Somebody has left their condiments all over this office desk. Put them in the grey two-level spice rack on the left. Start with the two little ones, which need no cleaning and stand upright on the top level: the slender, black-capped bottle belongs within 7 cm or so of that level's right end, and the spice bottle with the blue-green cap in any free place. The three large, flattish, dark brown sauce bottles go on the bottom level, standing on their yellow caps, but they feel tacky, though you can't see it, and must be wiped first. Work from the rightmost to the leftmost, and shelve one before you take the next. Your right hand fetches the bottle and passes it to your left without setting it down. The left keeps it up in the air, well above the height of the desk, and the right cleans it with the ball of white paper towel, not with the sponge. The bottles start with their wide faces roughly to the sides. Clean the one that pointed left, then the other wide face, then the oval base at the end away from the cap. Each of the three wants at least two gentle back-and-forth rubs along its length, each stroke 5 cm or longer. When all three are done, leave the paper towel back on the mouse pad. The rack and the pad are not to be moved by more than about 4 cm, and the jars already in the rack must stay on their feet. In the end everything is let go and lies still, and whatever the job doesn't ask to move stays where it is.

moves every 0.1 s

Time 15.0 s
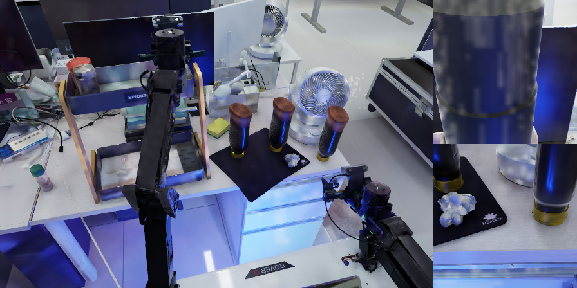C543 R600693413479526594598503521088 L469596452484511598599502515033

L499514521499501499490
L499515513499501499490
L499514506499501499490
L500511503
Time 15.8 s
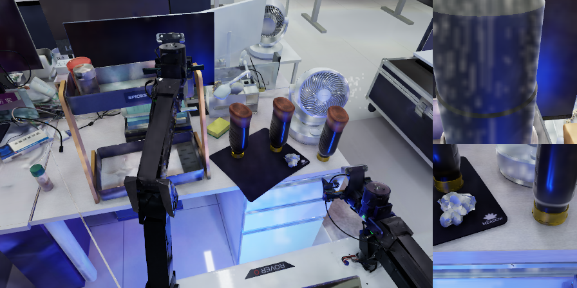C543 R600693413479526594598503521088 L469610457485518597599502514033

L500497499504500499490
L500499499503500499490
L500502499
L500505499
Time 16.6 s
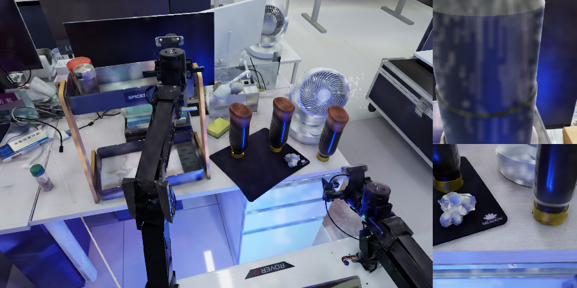C543 R600693413479526594598503521088 L469610457485513598599501515033

L500508501
L500508501
L500508501
L501508501
L501508501
L501507501
L501507501
L501508501
L501508501
L501507501
L501507501
L501507501
L501508501
L501508501
L501507501
L501507501
L501507501
L500508501
L501508501
L501507501
L501507501
L501507501
L500507501
L500507501498500500540
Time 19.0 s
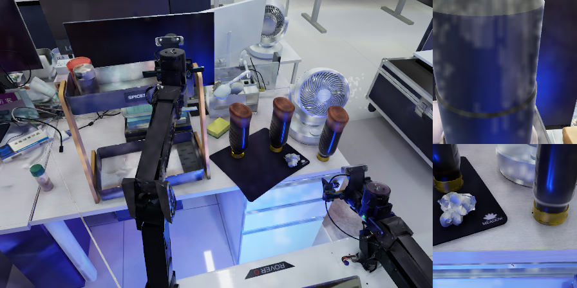C543 R600693413479526594598503521088 L469611457485513598599501515035

L501507501497500500540
L501506501498501500538
L500499500500500500518
L500496500
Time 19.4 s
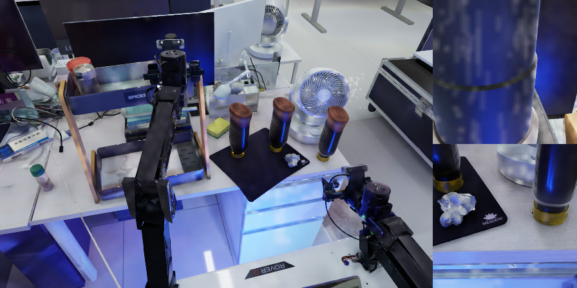C543 R600693413479526594598503521088 L469614457486517598599501514075

L500496500
L500496500
L500496500
L500496500
L500496500
L502493486
L504490473
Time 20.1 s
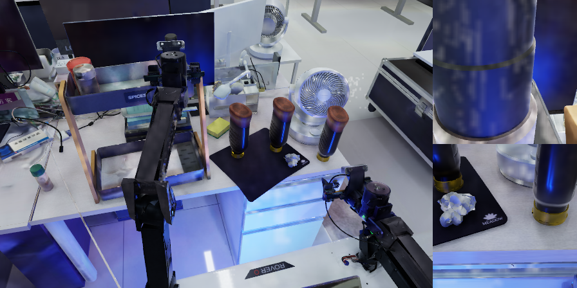C543 R600693413479526594598503521088 L469614454486518597599502514075

L504485463
L503483461503500500500
L502486462
L492494465501498500500
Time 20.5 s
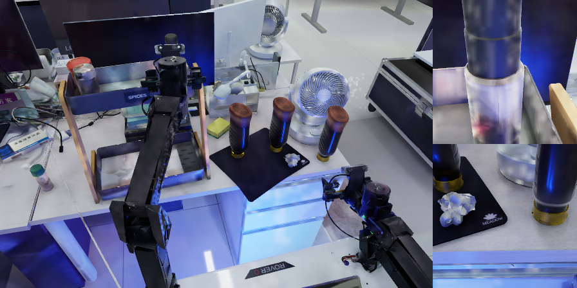C543 R600693413479526594598503521088 L471609439486516598599502514075

L481500468501496499500
L476503470501495499500
L484500482502497500500
L482500486502498500500
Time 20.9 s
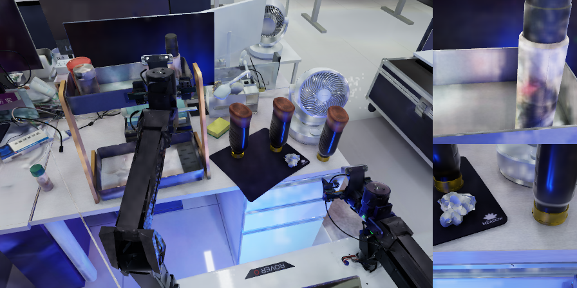C543 R600693413479526594598503521088 L463611429481517597598501519075

L476504486501497500500
L469506482501496500500
L480501487502498500500
L481503490502498500500
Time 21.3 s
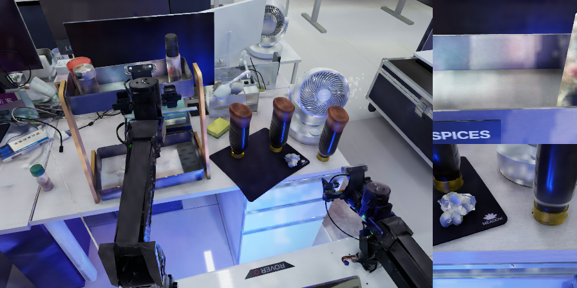C543 R600693413479526594598503521088 L453614423476518595597501524075

L476508490502497500500
L469511488501496500500
L480504492
L481506492502498501500
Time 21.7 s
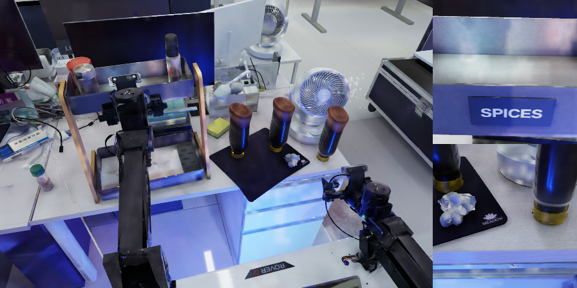C543 R600693413479526594598503521088 L443620419471519594596500529075

L477511490502498501500
L470514489502496501500
L481506493502498501500
L482506494502499502500
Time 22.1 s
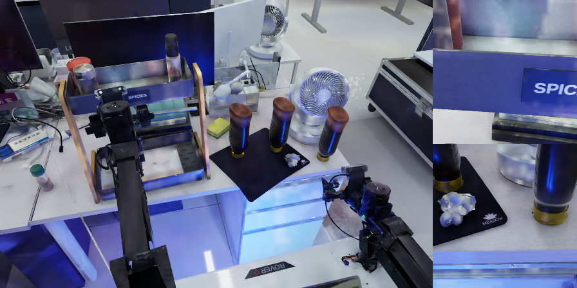C543 R600693413479526594598503521088 L434626415467520592594499534075

L477511492502498502500
L471516491502496501500
L481508495502498501500
L481506495502499502500
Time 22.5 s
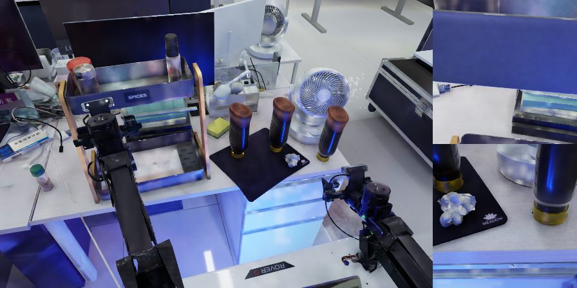C543 R600693413479526594598503521088 L425632412463520591592499538075

L476510494502498502500
L470516492501497501500
L481509496
L481508496502499502500
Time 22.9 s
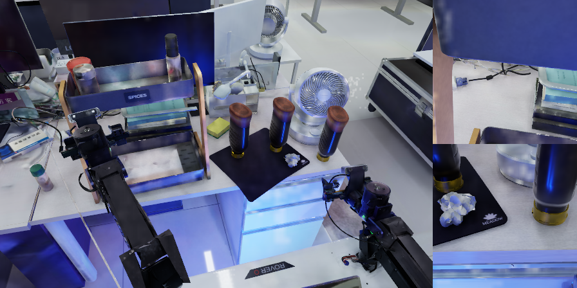C543 R600693413479526594598503521088 L415639409459521589591499542075

L477511495502498502500
L469517493501496502500
L480510496
L480508497501498502500
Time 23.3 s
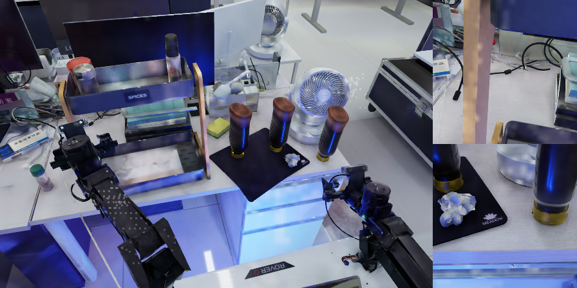C543 R600693413479526594598503521088 L406645406455521587588498547075

L475511497502498502500
L469518496501497502500
L479510498
L481508499501499503500
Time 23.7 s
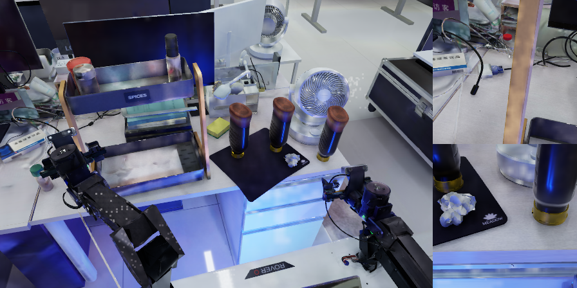C543 R600693413479526594598503521088 L396652404451521585586498550075

L475512498501498502500
L470519497500496501500
L479512497501497502500
L481510498501498503500
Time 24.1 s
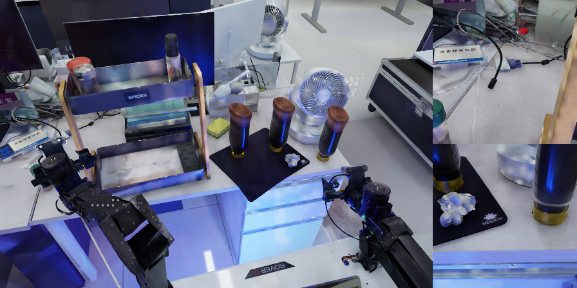C543 R600693413479526594598503521088 L387659403447522582584498554075

L476514498501498503500
L471521497501497502500
L480513498501498502500
L482512499501498503500
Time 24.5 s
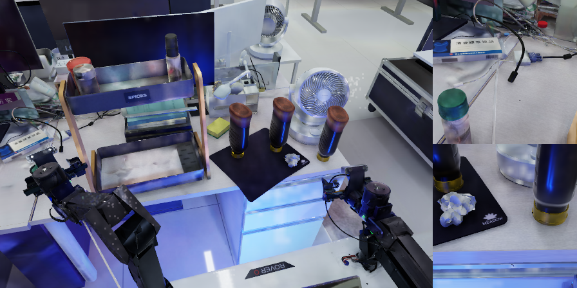C543 R600693413479526594598503521088 L378667401444523580581498558075

L479515500501498503500
L475523500501498502500
L482513499
L483507501502499503500
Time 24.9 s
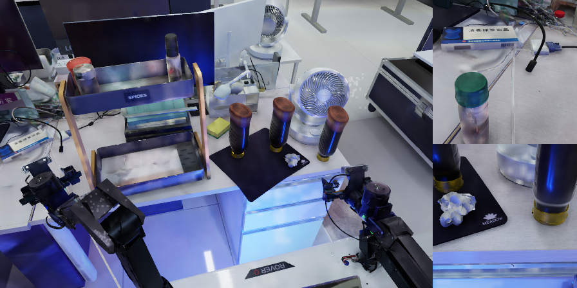C543 R600693413479526594598503521088 L371676400442524578580498561075

L483505503502499504500
L483510503501499503500
L485508502501499502500
L487503502501499503500
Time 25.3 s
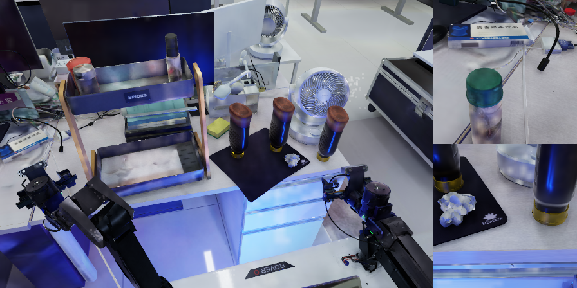C543 R600693413479526594598503521088 L365682401440524577579498562075

L490501502501499503500
L492500501501499503500
L492500501
L492500501
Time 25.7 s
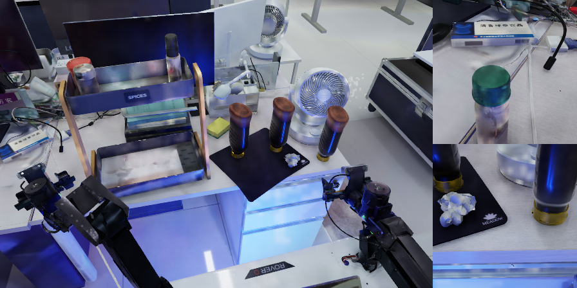C543 R600693413479526594598503521088 L363684401440524576578498562075

L492500501
L493499501
L494498501501499502500
L497496501
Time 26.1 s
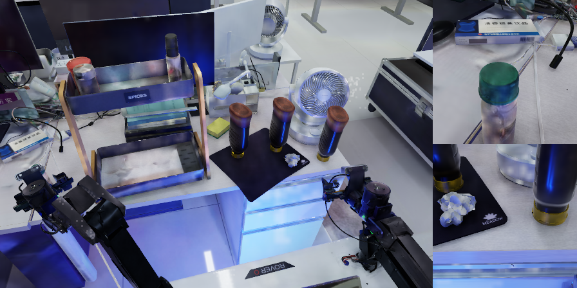C543 R600693413479526594598503521088 L361686401439524576578498563075

L498495501
L498495501
L498494501
L498494501
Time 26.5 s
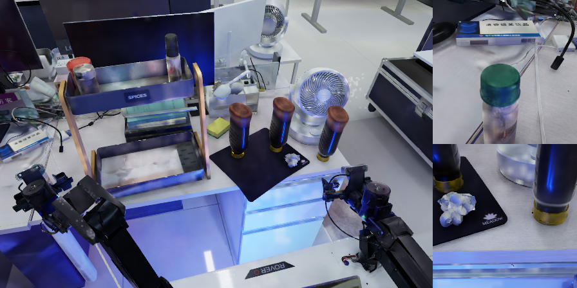C543 R600693413479526594598503521088 L361685401439523575577499563075

L499496501
L499497501
L499497501
L499497500
L498497500
L499497500
L499497501
L499497501
L499497501
L499498501
L499498501
L499498500
L499498500
L500498500
L500498500
L499498500
L500498500
L500498501
L500498500
L499498500
L493503509
L487509518
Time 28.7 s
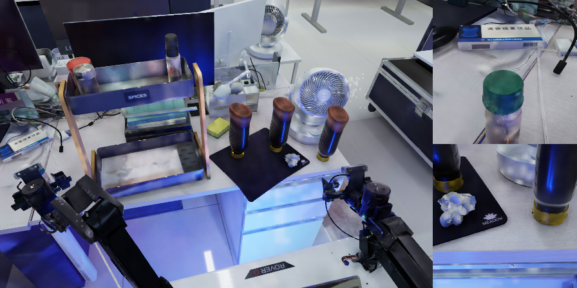C543 R600693413479526594598503521088 L359686403438522575577499564075

L483515524
L482516527
L484511522
L485509520
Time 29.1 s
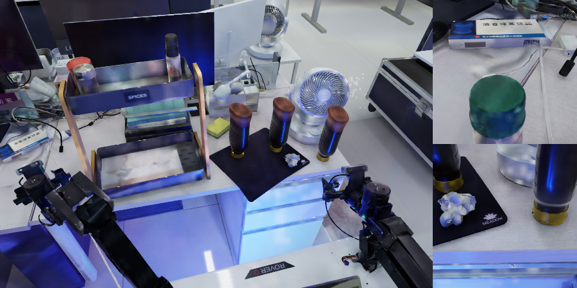C543 R600693413479526594598503521088 L352692412438523575577499563075

L485507519
L489508514
L491507512
L491504511
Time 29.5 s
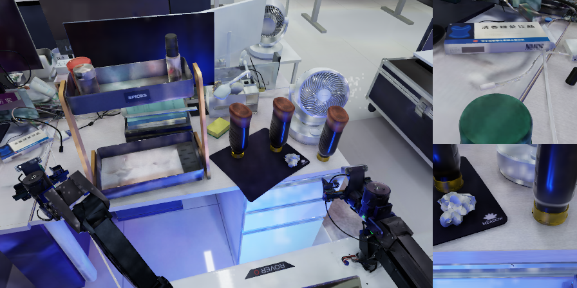C543 R600693413479526594598503521088 L348695418438522575577500563075

L492503510
L494503507
L495502506
L495502506
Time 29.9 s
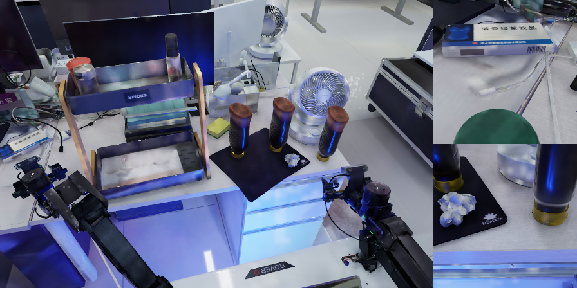C543 R600693413479526594598503521088 L345696421438522575577500564075

L496502506
L496502506
L495502506
L496501504
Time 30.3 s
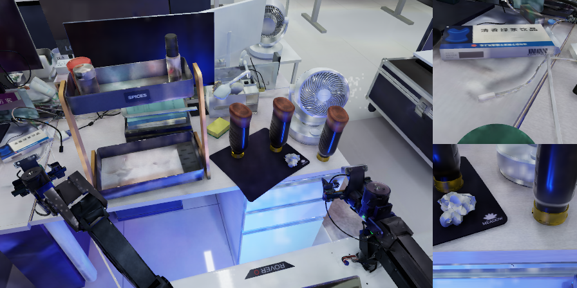C543 R600693413479526594598503521088 L343697423438522575577500564075

L499501502
hold
hold
hold
L500500500500500500460
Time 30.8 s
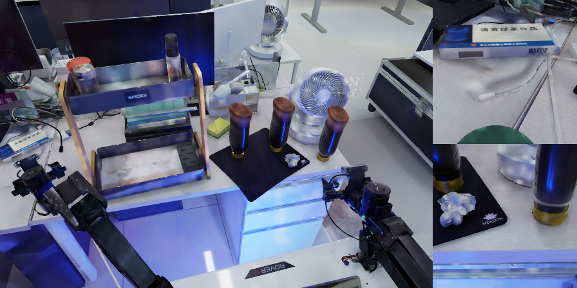C543 R600693413479526594598503521088 L343697423438522575577500564069

L500500500500500500460
L500500500500500500460
L500500500500500500460
L500500500500500500461
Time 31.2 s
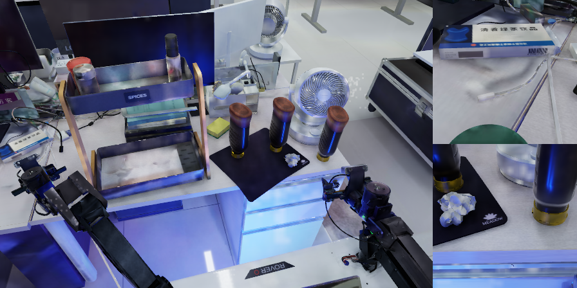C543 R600693413479526594598503521088 L343697423438522575577500564040

L500500500500500500461
L500500500500500500461
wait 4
L500486500
L500472500
L511459490500501501490
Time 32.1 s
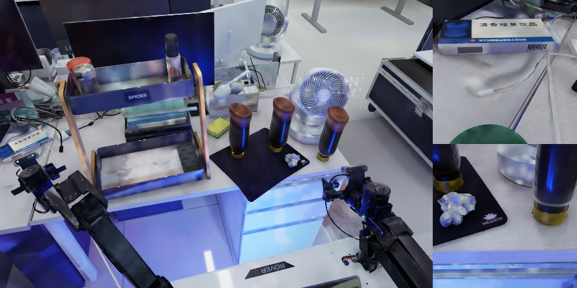C543 R600693413479526594598503521088 L344695423439526575577499564040

L520446482502502503490
L525451479503503504490
L525466478503504503490
L525476477502504502490
